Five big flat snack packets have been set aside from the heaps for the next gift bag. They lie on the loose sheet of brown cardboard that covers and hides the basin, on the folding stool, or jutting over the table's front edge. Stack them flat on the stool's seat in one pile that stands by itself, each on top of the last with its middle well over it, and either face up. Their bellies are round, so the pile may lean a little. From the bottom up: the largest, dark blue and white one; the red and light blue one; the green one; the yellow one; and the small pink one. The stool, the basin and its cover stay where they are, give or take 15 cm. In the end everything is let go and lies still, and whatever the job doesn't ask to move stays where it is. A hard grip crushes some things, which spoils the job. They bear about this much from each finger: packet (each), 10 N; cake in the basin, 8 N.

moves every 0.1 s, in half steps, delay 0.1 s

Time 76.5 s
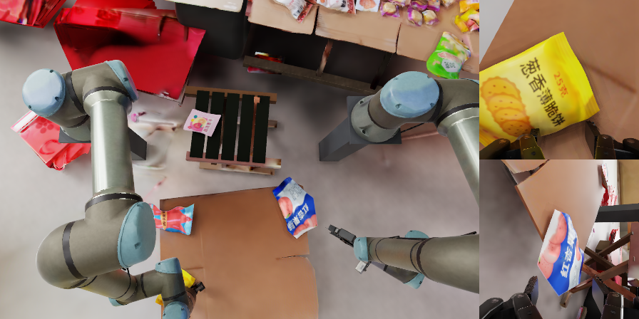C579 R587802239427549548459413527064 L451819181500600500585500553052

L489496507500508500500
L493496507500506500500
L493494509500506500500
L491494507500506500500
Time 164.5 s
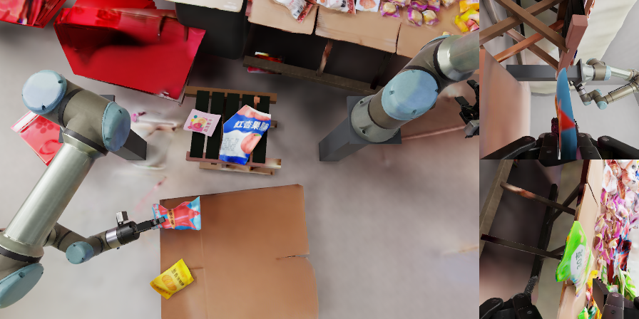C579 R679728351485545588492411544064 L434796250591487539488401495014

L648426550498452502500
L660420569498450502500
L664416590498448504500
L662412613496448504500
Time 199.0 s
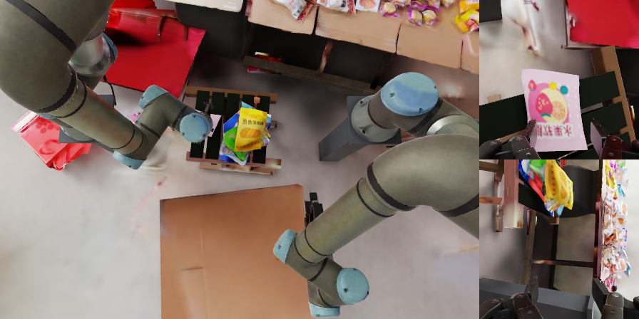C579 R554737267501534594500406534064 L467765337497596526530476592064

L476494504451492497500
L486490501463496494500
L492492501479498494500
L496496500492500497500
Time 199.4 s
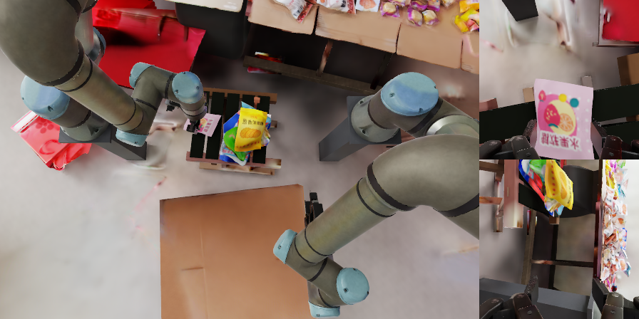C579 R554737267501534594500406534064 L464764337500600501527499596064

hold
hold
hold
hold
L500512502500500500524
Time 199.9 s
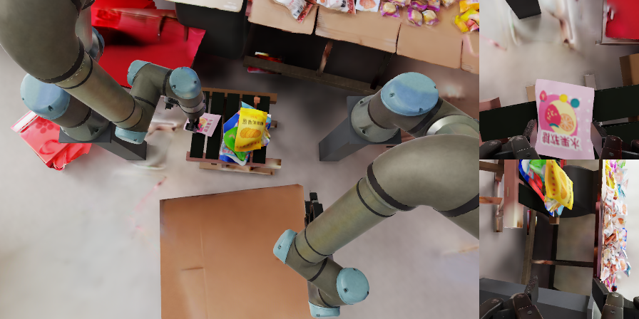C579 R554737267501534594500406534064 L464763337500600500527500596064

L502524504500500500524
L503532506500500500522
L502532504500500500508
L500534502
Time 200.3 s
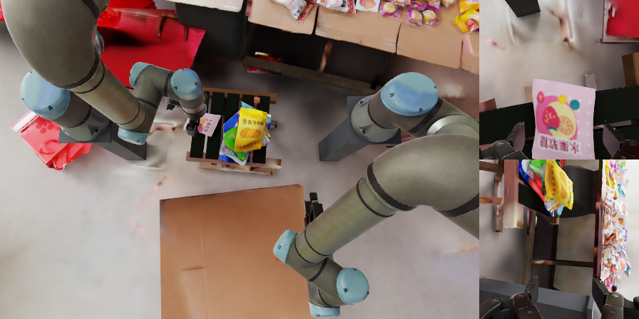C579 R554737267501534594500406534064 L464768338500600500527500596087

L500526500
L500522500
L500520500
L500524500
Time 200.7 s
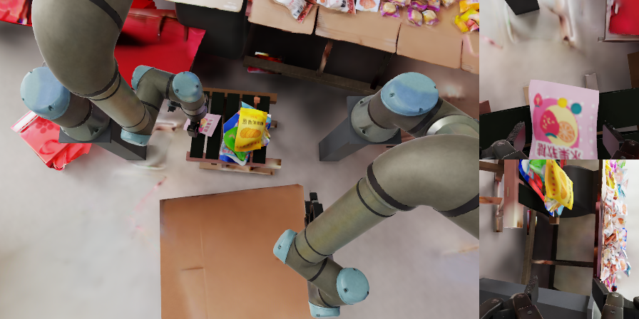C579 R554737267501534594500406534064 L464772338500600500527500596087

L500522500
L500518500
L500516500
L500510500
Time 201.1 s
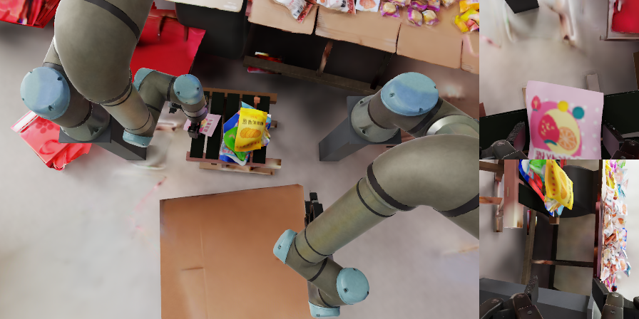C579 R554737267501534594500406534064 L464776338500600500527500596087

L500506500
L500502500500500500495
L500502500500500502495
L500500500500500500495
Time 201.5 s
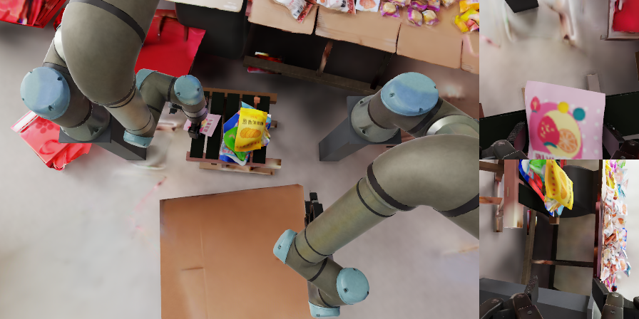C579 R554737267501534594500406534064 L464776338500600500527500596082

hold
hold
hold
hold
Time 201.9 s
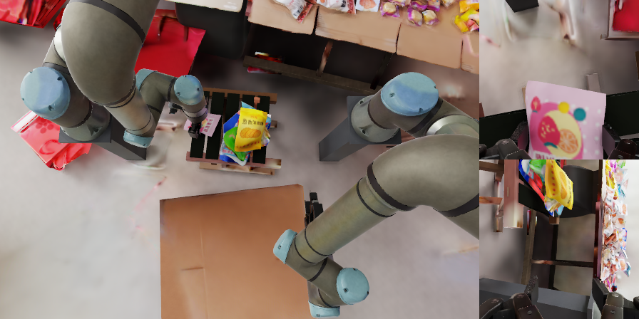C579 R554737267501534594500406534064 L464776338500600500527500596082

hold
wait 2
L500488500
L500476500
L500466500
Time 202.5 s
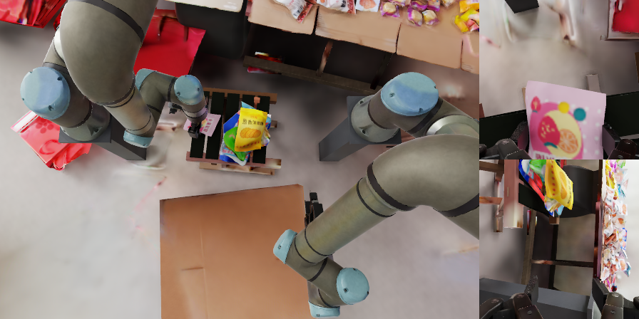C579 R554737267501534594500406534064 L464775338500600500527500596082

L500466500
L500466500
L500466500
L500466500
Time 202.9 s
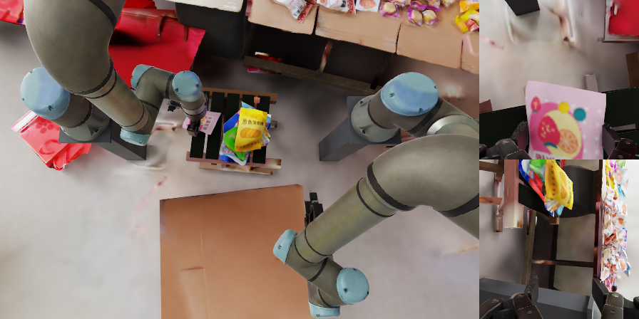C579 R554737267501534594500406534064 L464769338500600500527500596082

L500472500
L500472500
L500472500
L500466500
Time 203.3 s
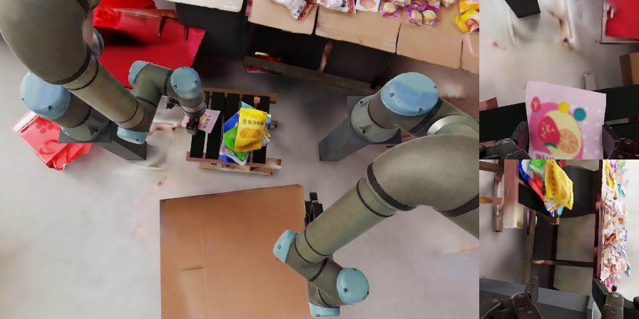C579 R554737267501534594500406534064 L464763338500600500527500596082

L500466500
L500466500
L500466500
L500468500
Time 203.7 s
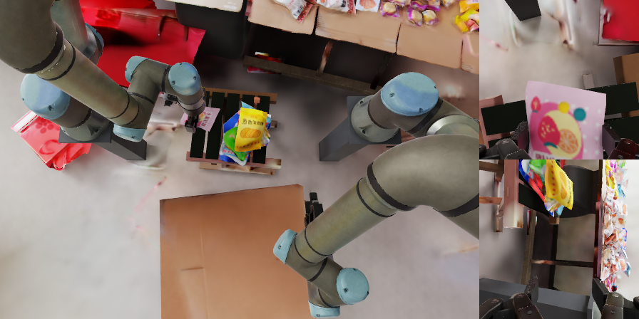C579 R554737267501534594500406534064 L464757338500600500527500596082

L502480500
L502492500
hold
hold
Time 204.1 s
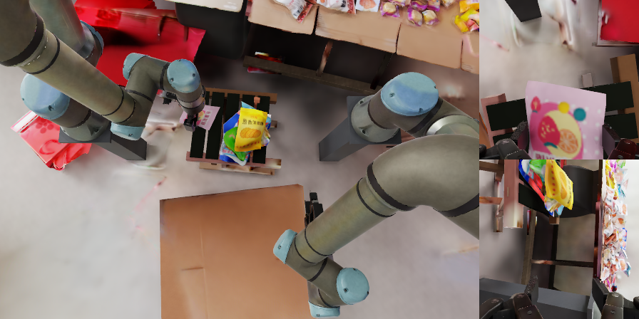C579 R554737267501534594500406534064 L464755338500600500527500596082

hold
L502500500500498500500
L508498499500492502500
L518498496500484502500
L528498495502476502500
L535498492502470500500
L544496494504464500500
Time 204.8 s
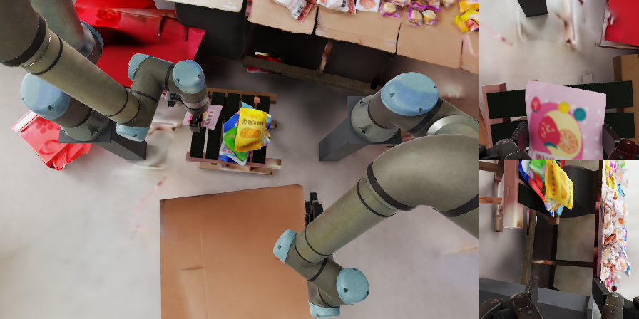C579 R554737267501534594500406534064 L469754337500600501513499599082

L549494491504458500500
L555492489506452499500
L557490488506448499500
L561490486506446499500
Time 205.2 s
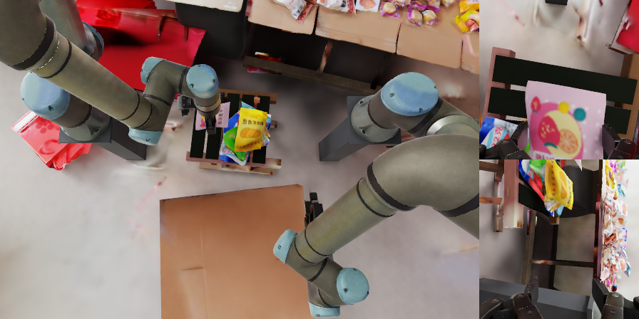C579 R554737267501534594500406534064 L478753335499600504484496599082

L563488488504444500500
L565486486506442497500
L565484486506440497500
L565484486508440497500
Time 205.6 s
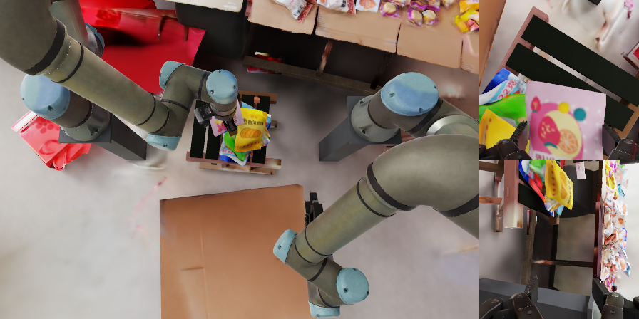C579 R554737267501534594500406534064 L490750333499600507449493586082

L563484486506442497500
L559482486506444495500
L555482487506446495500
L553482487506450495500
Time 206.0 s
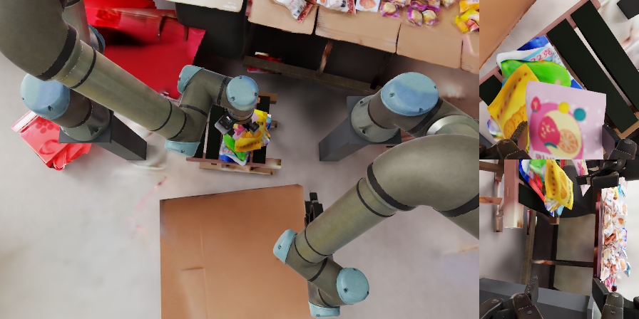C579 R554737267501534594500406534064 L502746330498599510422492562082

L547484487506454495500
L541484490506458495500
L535486490504464496500
L529488493504472498500
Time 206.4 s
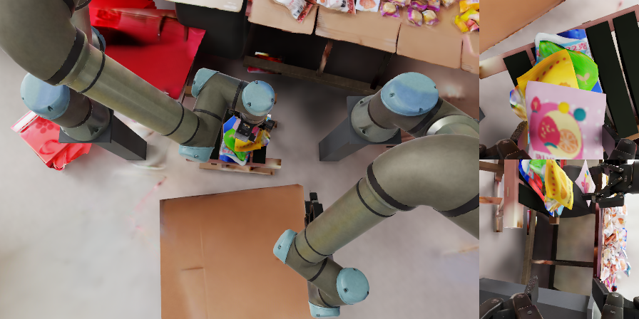C579 R554737267501534594500406534064 L510743328498599513407493537082

L520494494502480498500
L512496497502488500500
L504500498
hold
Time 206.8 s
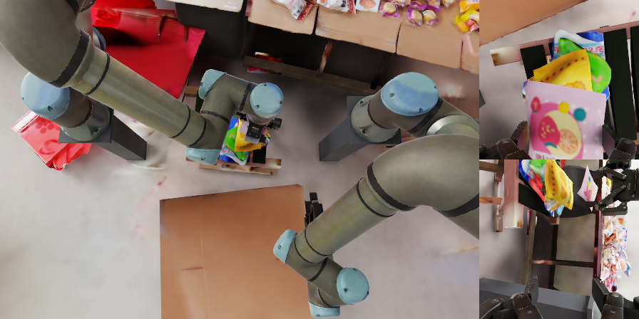C579 R554737267501534594500406534064 L513742328497599514404493528082

hold
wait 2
L500514500
L502524502500500498500
L502534504
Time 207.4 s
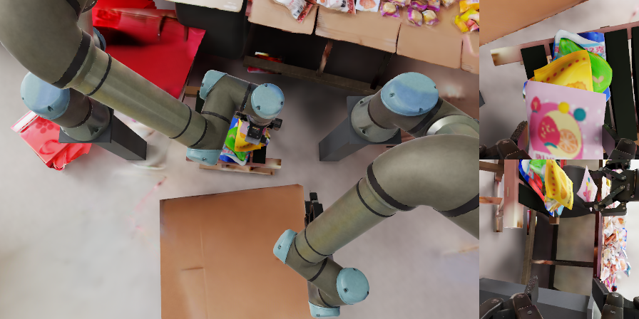C579 R554737267501534594500406534064 L513744327498599514404494529082

L502532504500498496500
L502534504
L502528504
L500524502
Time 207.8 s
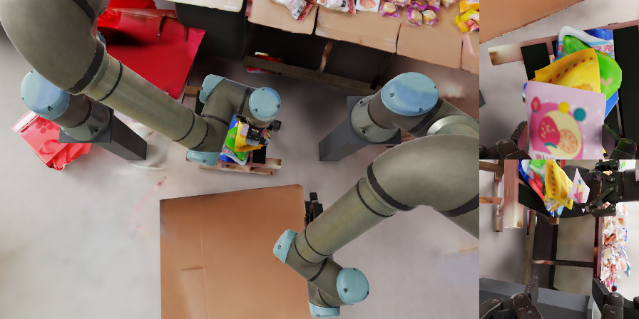C579 R554737267501534594500406534064 L514750328499599513404495528082

L500522502
L500520502
L500518502
L498510502500500498505
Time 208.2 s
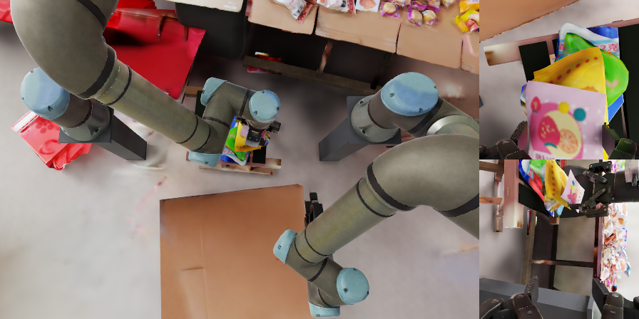C579 R554737267501534594500406534064 L514753328499599513404495528082

L498504502500500498505
L498500502500500500505
hold
hold
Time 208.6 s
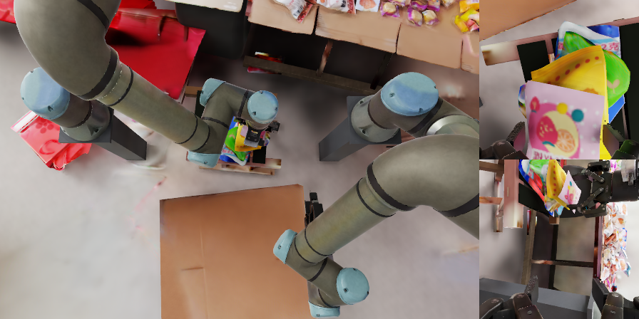C579 R554737267501534594500406534064 L513754328499599514404496528087

hold
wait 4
L502490498
L502480496
L502470496
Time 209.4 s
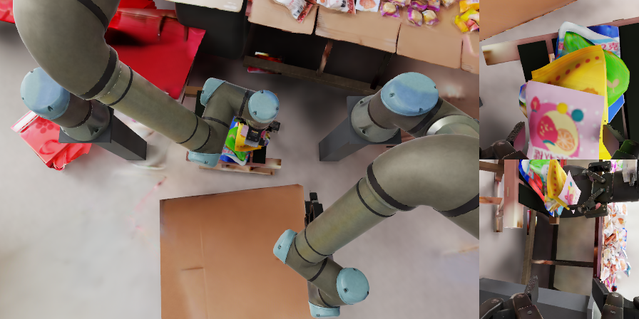C579 R554737267501534594500406534064 L514752328499599513404496528087

L499468494
L499468494
L499468494
L501468494
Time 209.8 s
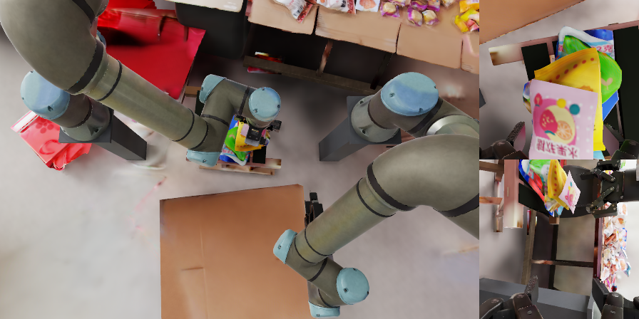C579 R554737267501534594500406534064 L513747327499599513404496528087

L502478496
L500490496
hold
hold
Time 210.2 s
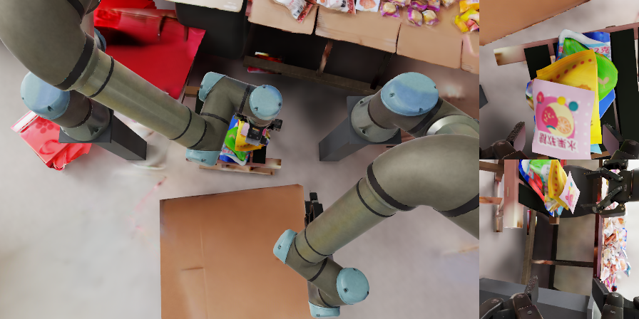C579 R554737267501534594500406534064 L514744327500599513404496528087

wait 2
L495494490506500499500
L489474467520500498500
L482448439538500494500
L478426424547502489500
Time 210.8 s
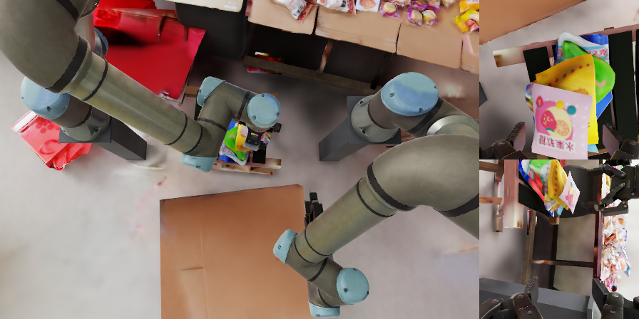C579 R554737267501534594500406534064 L511740322500597524404494527087

L483418425547504483500
L489436445533504485500
L497468472515502490500
L501490492
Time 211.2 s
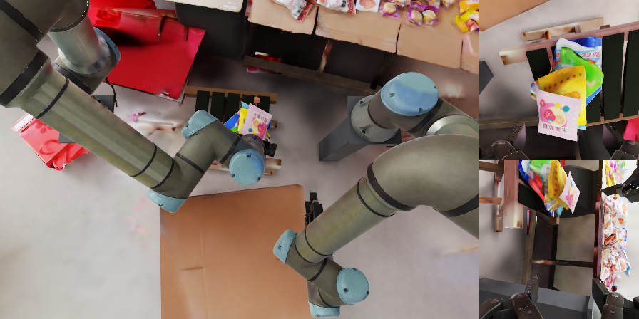C579 R554737267501534594500406534064 L509728311509589545404495528087

hold
hold
hold
hold
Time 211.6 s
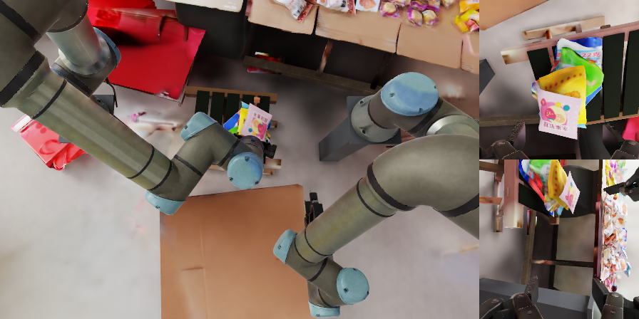C579 R554737267501534594500406534064 L509728311509589545404496528087

hold
hold
hold
hold
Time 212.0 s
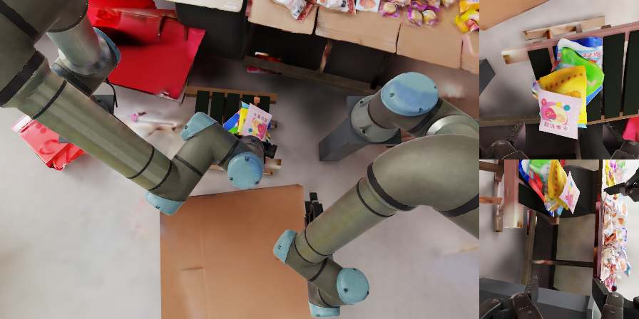C579 R554737267501534594500406534064 L509728311509589545404496528087

hold
hold
hold
hold
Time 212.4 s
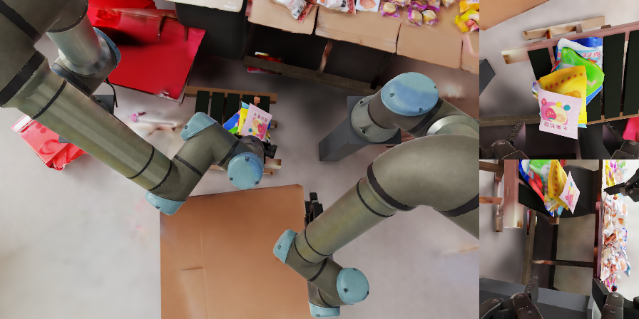C579 R554737267501534594500406534064 L509728311509589545404496528087

done
